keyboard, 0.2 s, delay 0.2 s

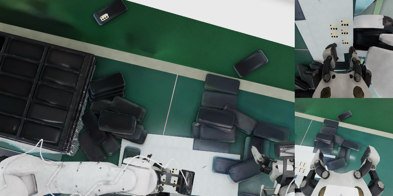R 368 985 31, -3 58 81, 100 0 4, 120. L 44 1099 -76, 33 94 -7, -19 -1 -98, 35. Camera 1148, 0 99 17, 100 0 0

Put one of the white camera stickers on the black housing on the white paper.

L> a1 f1 x1
